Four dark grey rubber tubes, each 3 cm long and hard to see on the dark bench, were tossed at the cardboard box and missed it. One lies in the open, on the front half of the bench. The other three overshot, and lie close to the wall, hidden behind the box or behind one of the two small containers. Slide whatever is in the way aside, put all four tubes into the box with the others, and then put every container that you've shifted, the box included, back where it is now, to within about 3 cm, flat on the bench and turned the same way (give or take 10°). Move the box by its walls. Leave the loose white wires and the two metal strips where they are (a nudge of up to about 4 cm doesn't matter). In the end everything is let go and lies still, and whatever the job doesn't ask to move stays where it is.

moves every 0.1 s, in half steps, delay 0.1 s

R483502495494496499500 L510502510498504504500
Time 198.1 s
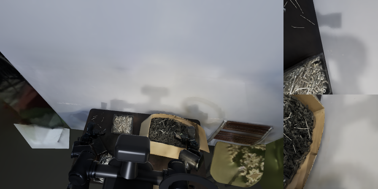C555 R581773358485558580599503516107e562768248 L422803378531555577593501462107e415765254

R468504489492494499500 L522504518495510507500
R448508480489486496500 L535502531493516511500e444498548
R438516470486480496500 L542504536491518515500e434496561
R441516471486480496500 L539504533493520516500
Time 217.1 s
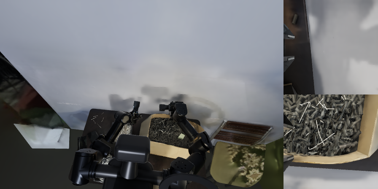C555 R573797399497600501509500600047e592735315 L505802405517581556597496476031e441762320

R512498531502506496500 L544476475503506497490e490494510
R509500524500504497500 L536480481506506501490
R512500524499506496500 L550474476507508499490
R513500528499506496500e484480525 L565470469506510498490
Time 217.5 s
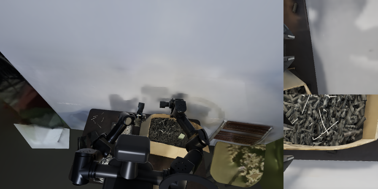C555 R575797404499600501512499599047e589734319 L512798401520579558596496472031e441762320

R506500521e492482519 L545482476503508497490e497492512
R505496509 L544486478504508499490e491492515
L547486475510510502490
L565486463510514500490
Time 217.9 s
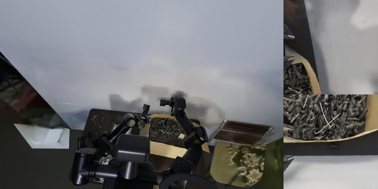C555 R576797406500600501514499599047e587731322 L524794395525576560594497465031e443761321

L547490472506510498490
L546500471504510499490e497490515
L553508467508512501490e497488518
L560512462511516504490
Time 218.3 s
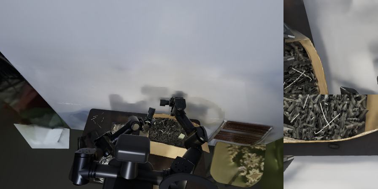C555 R576797406500600501513499599047e587731322 L535794389531573561591498458031e445760322

L541510475507512502490
L537524478507510502490
L539540479510512502490e501490514
L545548466508514504490e504488515
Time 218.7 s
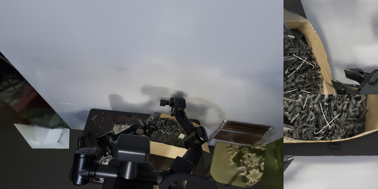C555 R576797406500600501513499599047e587731322 L543798384535570562587500451031e447759323

Re507490502 L526534482509510505490
Re507490502 L515534490505508503490
R507498502 L512536493504506502490
L506536495
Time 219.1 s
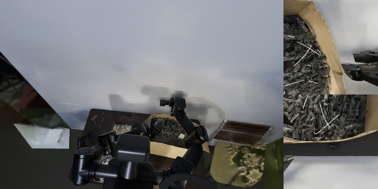C555 R576797406500600501513499599047e588730322 L547806381537567564584505446031e448758324

L508530494501504502490e500492510
L506524495e498490514
L501518502
L503514500503502500490
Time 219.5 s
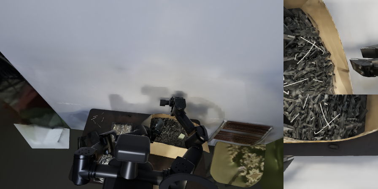C555 R575797406500600501513499599047e588730322 L549811381538567564583506444031e448757325

L503512497
L503512497
L503514497501502502490e502492512
L503514497e502490512
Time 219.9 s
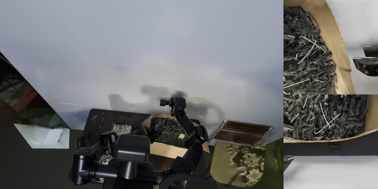C555 R576797406500600501513499599047e588730323 L550813380539567564582506444031e448757325

L500508503
L497504503
hold
hold
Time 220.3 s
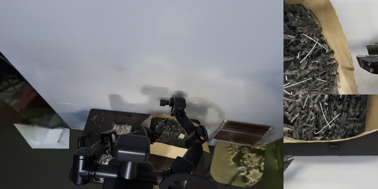C555 R576797406500600501513499599047e588730323 L550814380539567564582507443031e449756326

hold
L500500500500500500518
L500500500500500500518
L500500500500500500516
L500500500500500500505
hold
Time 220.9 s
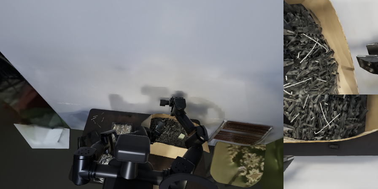C555 R576797406500600501513499599047e588730323 L550814380539567564582507443047e449756326

hold
hold
R502520499502502499493 L497482497
R503542497502502499493 L492464493
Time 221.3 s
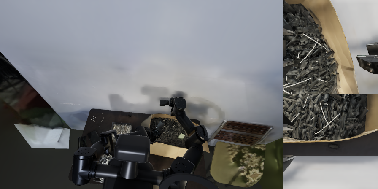C555 R576799407501600502514498599044e587731322 L549812379538567564582507443047e447756327

R501556492498500501480 L484444505497500500500
R500554490498500501483 L475436520494498499500
R501550492497502500489 L471428531494496499500
R498532494 L482454522
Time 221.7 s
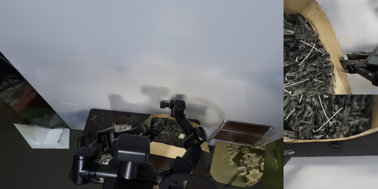C555 R577808406501600502516498599026e586733322 L544801382537569561583505444047e443754330

R496524495498498501488 L473464524497496500500
R496522498501498502489 L454468526491496502500e464476529
R498528494500500500492 L444456539490494500500e458470537
R495520494 L462466533
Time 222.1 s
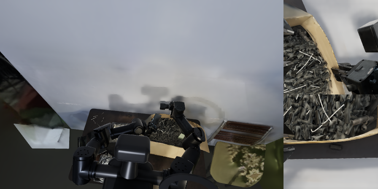C555 R578812406501600502515498599015e584735322 L537796386535573558584502446047e438751334

R494512492498500501495 L460486527496498501500
R494508489498500501495 L446498525491498502500
R496508488 L430498541493494503500
R496508488 L457496527496496501500
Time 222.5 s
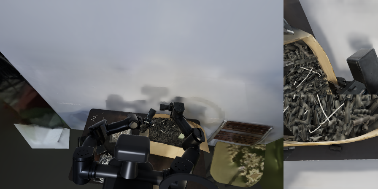C555 R577813405501600503515497599012e585735321 L527795391533577555585501448047e432748337

R495508481 L460506524496496501500
R493508475 L450516524493496501500
R492508471 L434522535493496503500
R491508476 L453516525495496504500
